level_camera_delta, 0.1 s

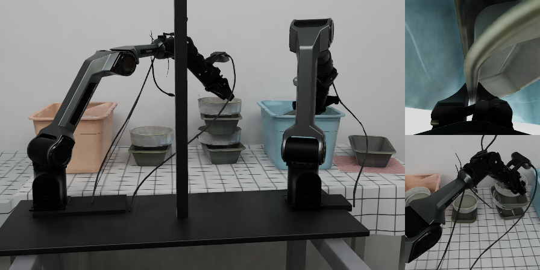R 362 264 1496, 5 71 71, -99 12 -4, 9. L 77 193 1450, 66 70 28, -42 3 91, 36. Camera 414, 0 22 98, 100 0 0

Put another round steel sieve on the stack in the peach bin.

R498504497499500501491 L504490509505498496501
